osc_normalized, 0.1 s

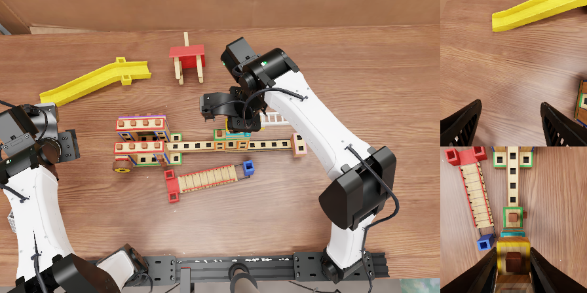R 336 -4 174, 1 25 -97, 100 2 1, 31. L 300 430 170, 49 29 -82, 22 -95 -21, 65. Camera 27 32 872, 34 0 -94, -2 -100 -1

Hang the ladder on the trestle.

[0.000, 0.000, 0.000, 0.000, 0.000, 0.000, 1.00, 0.000, 0.000, 0.000, 0.000, 0.000, 0.000, -0.45]
